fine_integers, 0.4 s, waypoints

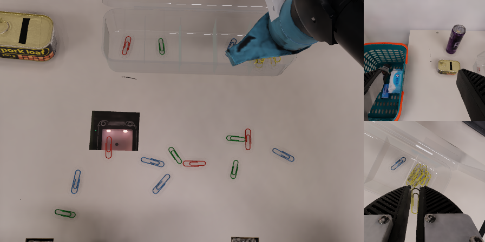R 349 -185 88, 35 1 -94, 45 -88 16, 10. L 213 290 338, 80 0 -60, 1 -100 2, 94. Camera 7 -11 699, 34 -7 -94, -1 -100 7
34909,-18457,8759,29241,7448,5300,982,21326,28969,33840,27968,340,13977,9380

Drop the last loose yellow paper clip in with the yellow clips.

36306,-18675,9359,29139,6857,5793,546,21349,28930,33865,27945,345,13981,9380
